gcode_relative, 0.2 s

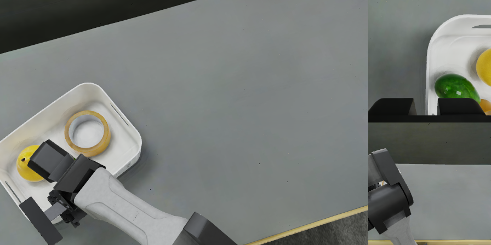R 351 84 64, 17 18 -97, 98 3 17, 3. Camera 83 68 1040, 26 -21 -94, -62 -78 0

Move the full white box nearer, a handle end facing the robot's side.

G91 G1 X-3.7 Y-2.4 Z16.9 A-0.1 B0.6 C-1.4 S0.0
